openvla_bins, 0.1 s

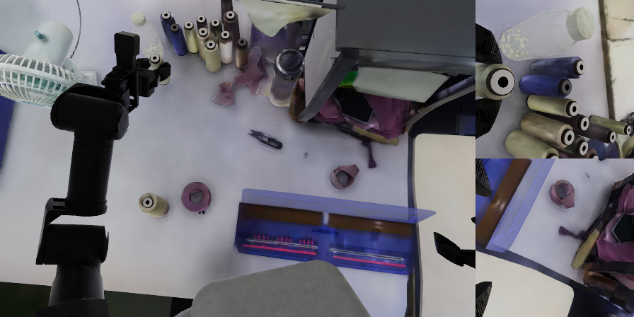R 486 151 775, -19 -29 94, 94 -32 8, 92. L -223 -269 958, 20 -55 81, 97 25 -7, 36. Camera 980, 0 -25 -97

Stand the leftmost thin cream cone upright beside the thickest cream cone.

128 128 128 128 128 128 255 127 133 123 128 128 128 0
